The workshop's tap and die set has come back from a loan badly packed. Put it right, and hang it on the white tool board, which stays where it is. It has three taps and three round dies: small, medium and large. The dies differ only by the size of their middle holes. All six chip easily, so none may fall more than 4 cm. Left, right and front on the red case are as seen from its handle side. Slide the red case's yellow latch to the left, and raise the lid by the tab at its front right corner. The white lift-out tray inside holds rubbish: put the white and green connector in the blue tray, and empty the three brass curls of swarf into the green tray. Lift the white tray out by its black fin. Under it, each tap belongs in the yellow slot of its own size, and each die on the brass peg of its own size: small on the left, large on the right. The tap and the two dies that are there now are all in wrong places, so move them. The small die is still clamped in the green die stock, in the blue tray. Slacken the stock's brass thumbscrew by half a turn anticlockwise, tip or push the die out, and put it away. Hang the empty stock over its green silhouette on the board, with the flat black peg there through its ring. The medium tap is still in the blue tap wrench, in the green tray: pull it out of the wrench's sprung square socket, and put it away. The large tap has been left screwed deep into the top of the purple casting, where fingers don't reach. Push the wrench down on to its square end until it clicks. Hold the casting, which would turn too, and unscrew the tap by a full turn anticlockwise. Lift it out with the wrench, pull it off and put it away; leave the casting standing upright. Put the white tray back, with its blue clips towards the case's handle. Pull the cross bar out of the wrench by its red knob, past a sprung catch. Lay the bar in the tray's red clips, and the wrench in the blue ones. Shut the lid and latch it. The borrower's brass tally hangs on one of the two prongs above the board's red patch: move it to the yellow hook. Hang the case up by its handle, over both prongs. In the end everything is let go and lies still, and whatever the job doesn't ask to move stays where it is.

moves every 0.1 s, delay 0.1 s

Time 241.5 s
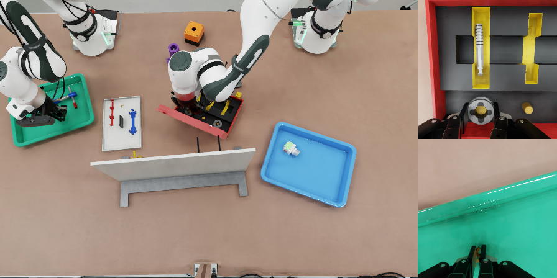C571 R336760363500600500400500490010e350602430 L474760369500600500591500459036e568634415

R501498501
R501498501
R501499501
R501498501
R501498501
R501499501
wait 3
R500499501500501500516 L500501499
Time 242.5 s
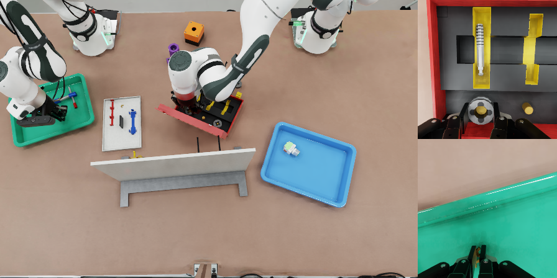C571 R337760363500600500401500490010e350602430 L474760370500600500591500459036e568634415

R500499502500501500516 L500503500
R500499502500501500516 L500504500
R500499502500501500508 L500506500
R503487502 L500506500
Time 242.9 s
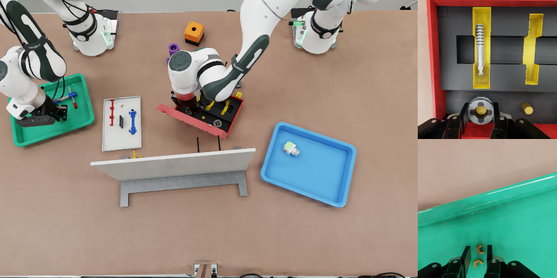C571 R337760363500600500401500490026e350601432 L474760370500600500591500459036e568634415

R506474502 L500506500
R520470505500500500494 L500506500500500500515
R533471508500500500494 L500506500500500500515
R544475511500501499494 L500505500500500500515
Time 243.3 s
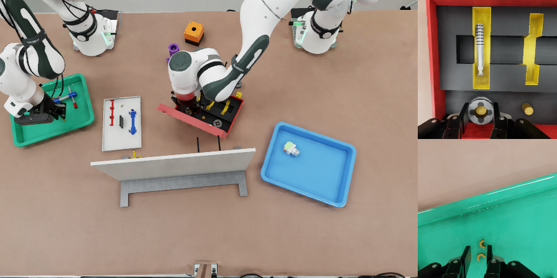C571 R339754363499600500401499490020e353599436 L474761370500600500591500459041e568634415

R551483513 L499503499500500500510
R552489513 L498501498
R552493512 L498499498
R538496509 L497498497
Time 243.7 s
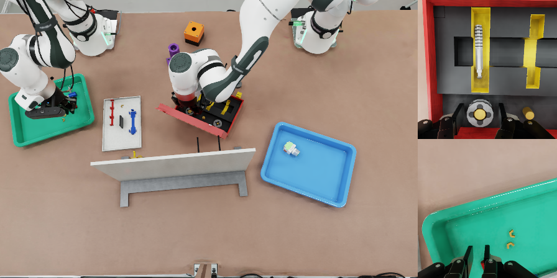C571 R354749367499600500401499489020e357597444 L474762371501600501591500459051e567635415

R538497508 L497492497
R540498508 L498487498
R546498508 L499482499
R538498506 L501484500
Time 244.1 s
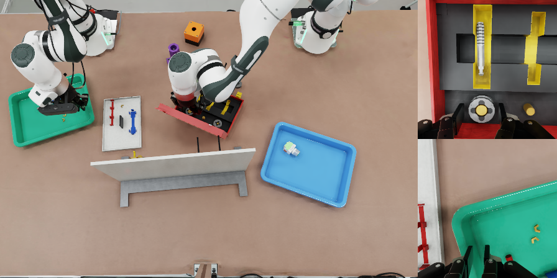C571 R365749370499600500401499490020e360596447 L473760370500600500591500459051e568635415

R540498507 L503478501
R542499507 L505473502
R547499508 L506468502
R539499506 L507472502
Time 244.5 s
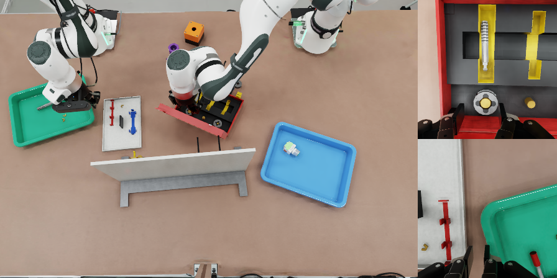C571 R376749372499600501401499490020e362596448 L472756369499600500591501459051e568633415

R541501506 L517471498
R542502506 L527471494
R548504507 L536469492
R540504504 L534475496
